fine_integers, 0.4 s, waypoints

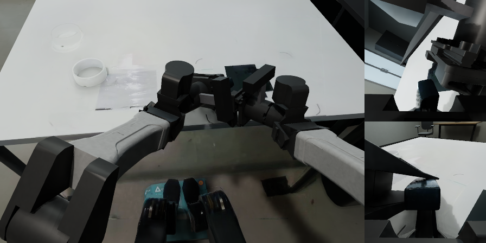R 535 -10 11, 57 76 -31, 79 -61 -5, 34. L 578 28 74, 72 -67 -18, -47 -28 -83, 27. Camera 100 67 521, 59 5 -80, 13 -99 3
53487,-970,1087,-19679,-9169,-13910,3443,57756,2773,7361,-14548,17718,-18981,2736

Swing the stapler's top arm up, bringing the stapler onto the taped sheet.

53196,-1136,595,-19755,-9367,-13650,0,59344,6643,9382,-20380,14856,-22818,2477
